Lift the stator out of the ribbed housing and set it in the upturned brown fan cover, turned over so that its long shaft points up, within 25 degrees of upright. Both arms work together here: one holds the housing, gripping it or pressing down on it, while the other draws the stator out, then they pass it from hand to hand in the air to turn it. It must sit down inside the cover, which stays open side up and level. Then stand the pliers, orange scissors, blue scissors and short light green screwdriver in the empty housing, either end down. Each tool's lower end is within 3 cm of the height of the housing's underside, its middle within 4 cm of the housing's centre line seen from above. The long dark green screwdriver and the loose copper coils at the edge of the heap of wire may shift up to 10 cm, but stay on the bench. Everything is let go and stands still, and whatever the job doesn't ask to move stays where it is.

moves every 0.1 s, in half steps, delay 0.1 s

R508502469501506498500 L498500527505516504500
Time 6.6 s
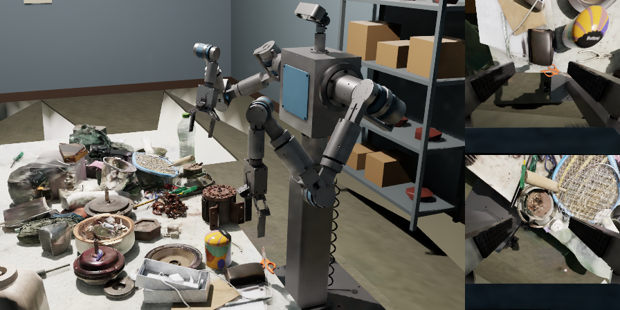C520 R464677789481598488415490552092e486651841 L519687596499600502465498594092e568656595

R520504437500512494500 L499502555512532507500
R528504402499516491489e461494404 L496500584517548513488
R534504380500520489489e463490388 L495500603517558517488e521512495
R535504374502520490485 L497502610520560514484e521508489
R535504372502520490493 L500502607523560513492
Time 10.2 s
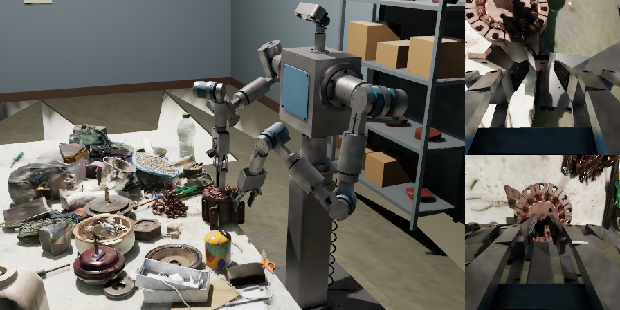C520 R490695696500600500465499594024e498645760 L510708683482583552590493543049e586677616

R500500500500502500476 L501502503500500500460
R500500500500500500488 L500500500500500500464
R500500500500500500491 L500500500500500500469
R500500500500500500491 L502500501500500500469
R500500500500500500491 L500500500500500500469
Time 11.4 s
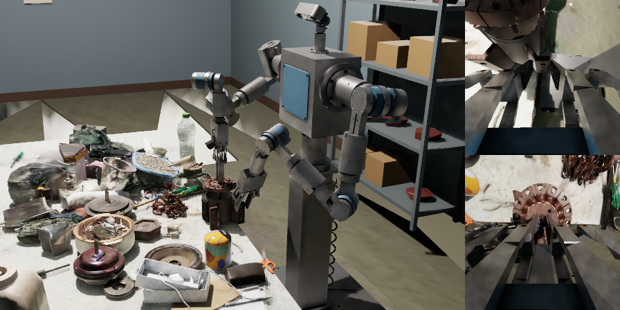C520 R490686696502600493465507593010e497645761 L510708683481583552590494543032e587677616

R491444507455500483491
R484456503452502480491
R478466496451502482491
R479478494457502484491 L505482491500502496517
R481484493465500485491 L508464484501502492517
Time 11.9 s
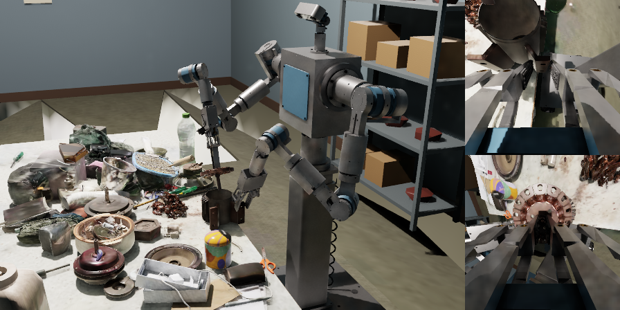C520 R487674697517588456470548583010e496656776 L510708683482583552590493543032e587677616

R481486493465500485491 L501432470513492488516
R480486490461502485491 L492410459523480483505
R479486488459502484491 L467418462540458485500
R477486487457500484491 L446434469554442488500
R475486488458500482491 L442444472564442473500
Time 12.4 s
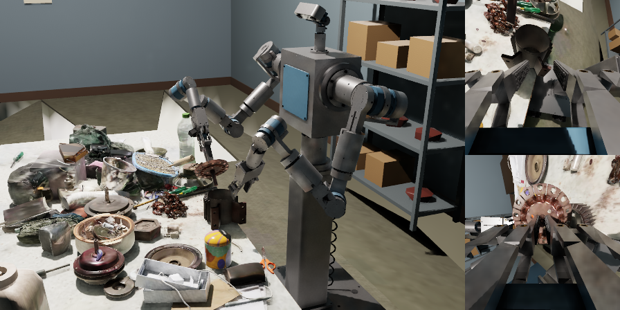C520 R482671694528565429477576560010e503666787 L506690674479572567578471556047e582675616

R475486488458502482491 L438442470571448460500
R475486486456502481491 L434438471575458455500
R477486487456500481491 L434440471576466452500
R475482488456500481491 L435438469577474448500
R475482488456502481491 L435438467577480448500
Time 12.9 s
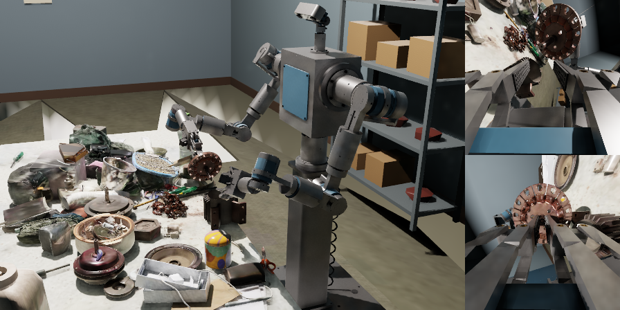C520 R475669691535528411490596526010e512672792 L491676667467529590529413539047e582675624

R480484490463502486491 L448448474560490459500
R486486492474500490491 L464464482545496470500
R491490496488500493491 L482480491523498485500e493494485
R496494499 L494494498505500498500e504500489
R500494500
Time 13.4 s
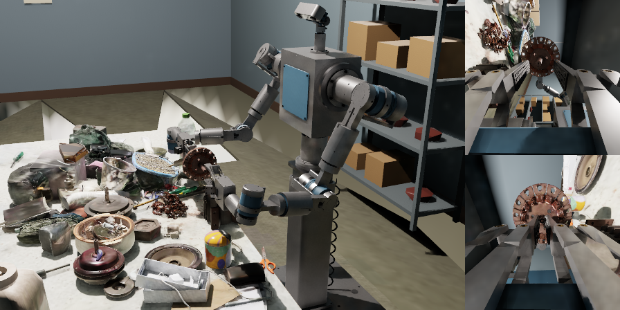C520 R471667689536503407500600503010e513672790 L481666662464500593500400500047e575672622

R500494500
R499494502
R500498500
hold
hold
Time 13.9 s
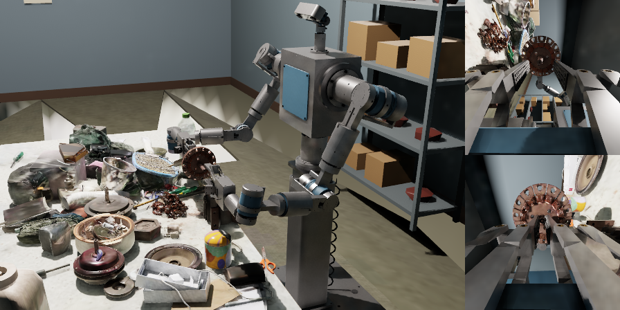C520 R471666688535503406500600503010e513672790 L481666662465500593500400500047e575672622

hold
L492502516
L484504532501498498500
L482502542501498498487
L483502545500500500487
L487500536500500500485e506504502
L489500528500500500494e509504493
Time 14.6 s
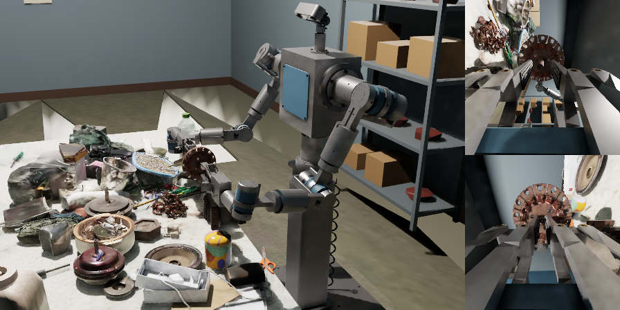C520 R471666688535502407500600503010e513672790 L477666671464500593500400500033e574672626

L495502513500500500469
L499500504500500500472
L500500500500500500484
L500500500500500500488e504500491
L500500500500500500488e504500491
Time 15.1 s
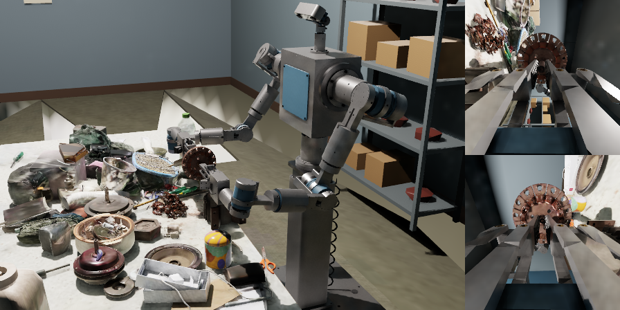C520 R471666688535502406500600502010e513672790 L476666674464500593500400500013e575673626

L501500498500500500488
hold
hold
R500500500500500500523
R500500500500500500523
R488500532499500502519
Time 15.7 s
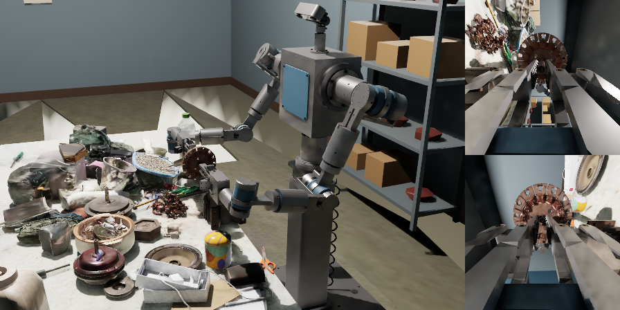C520 R471665688536502407500600502021e513672791 L476667674464501593499400500013e576673624

R479502562
R459508574511500517500 L495500490493500497490e503496469
R453520574523498534500 L491502478485500494490e497490456
R448522564531496548511 L485510456468500488490
R449526556535492554511 L478516434455500483490
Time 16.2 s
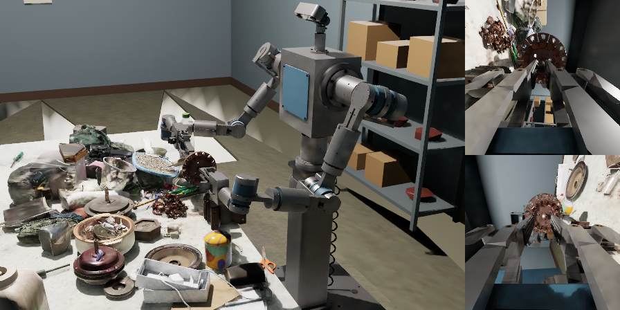C520 R462666704535517408483598511034e504669799 L475670670465512593494401510013e575671618

R446526552537486555514 L474514426448500485490
R446526552540484553509 L472514426448500485490
R445524554540480552512 L472514426451500484490
R445524554540476552508 L475514424451500484490
R443524554540474547512 L475514424449500483490
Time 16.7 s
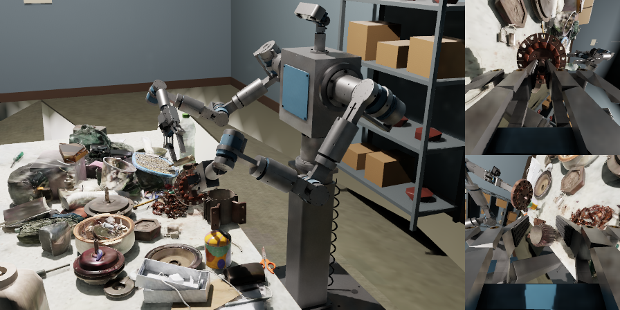C520 R449673718528562427436569533053e486657805 L470675651471556577478417552013e563655601

R445524554541472545508 L473512424449500483490
R448530553540472541512 L473512424449502483490
R449532549538472536508 L472510421449500483490
R442554557545466534506 L473512424451500482490
R434574567553458535500 L474512426453500482490
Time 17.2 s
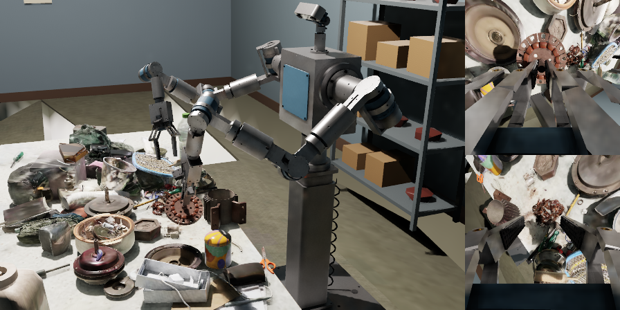C520 R436681732514591462408526528068e475643804 L464679631485589543467454583013e547633596

R437590564551460530500e494482459 L477518431456500486490
R441598559547466524500e507502458 L477524436460500487490
R468592535529480513500 L479548441464500487490
R485578516513492505500 L481566444467500490490
R495560507 L486560458477500493490e479486545
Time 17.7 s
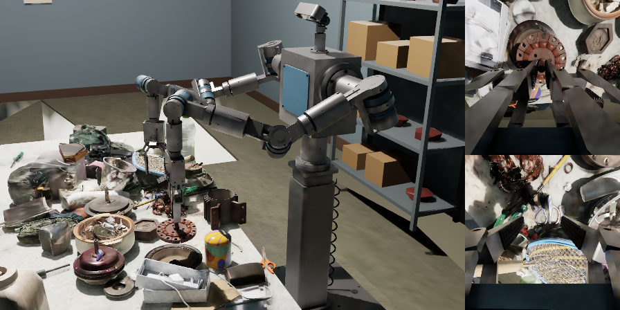C520 R423702745500600499400500504069e473639797 L459686615497599511464488592013e536616603

R499546504 L489544472485500494490e483490539
R499526502e515520493 L494522487494500498490
R499508502e512514492 L497502497
hold
hold
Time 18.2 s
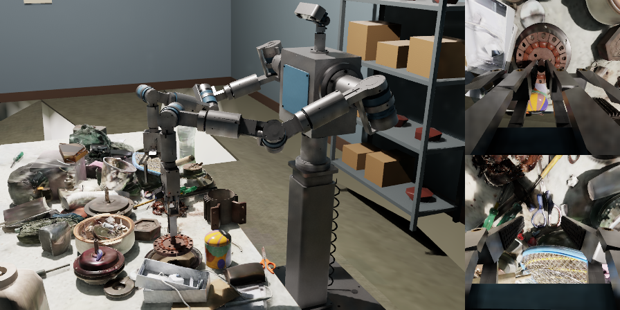C520 R422712745499600501400499503069e476643795 L456696611500600501464500593013e533614610

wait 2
L497512501
L496524505
L497530503
L496530505498500499490
L499528502
